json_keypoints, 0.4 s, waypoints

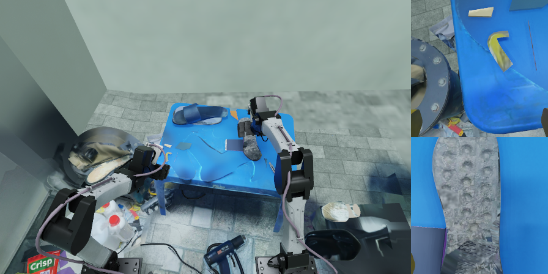R 541 -247 84, 44 0 -90, 5 -100 3, 94. L 391 186 68, 66 -11 -74, -30 -94 -13, 87. Camera -109 -41 974, 57 1 -82, -1 -100 -2
{"right": {"points": [487.3, -246.1, 192.0, 537.7, -189.8, 82.8, 543.5, -303.3, 86.1]}, "left": {"points": [311.3, 199.0, 157.1, 374.5, 135.8, 60.8, 406.6, 236.7, 74.9]}}

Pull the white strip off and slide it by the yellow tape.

{"right": {"points": [483.2, -240.1, 223.5, 541.0, -180.0, 120.2, 547.6, -293.4, 120.4]}, "left": {"points": [312.3, 210.5, 195.3, 369.5, 126.0, 110.2, 412.4, 231.5, 110.5]}}
